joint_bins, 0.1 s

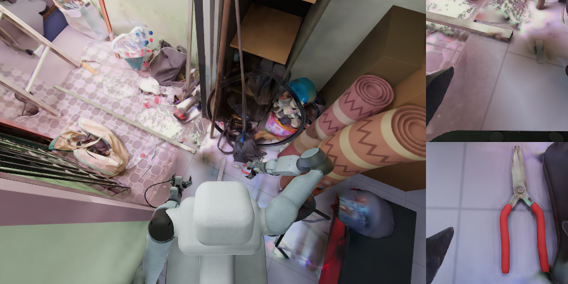R joints 17 45 -123 87 63 6 -5, 344 -234 141, 14 40 -91, 94 -33 0, 101. L joints 116 -74 -30 -122 -12 15 -2, 288 216 280, 78 -11 -61, -12 -99 2, 101. Camera 13 31 1643, 35 -1 -94, -1 -100 1

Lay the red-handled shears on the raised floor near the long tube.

128 128 128 128 128 128 128 245 128 128 128 128 128 128 128 255
